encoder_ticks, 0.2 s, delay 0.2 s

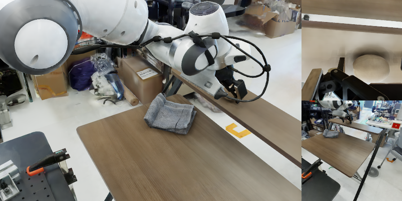R joints 7 69 0 -55 -1 151 0, 881 109 138, 44 6 -89, -12 99 1, 88. Camera 288 -429 625, 41 72 -55, 87 -49 0
2123,2832,2050,1420,2032,3769,2053,88

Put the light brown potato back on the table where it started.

2124,2828,2050,1419,2032,3772,2053,33
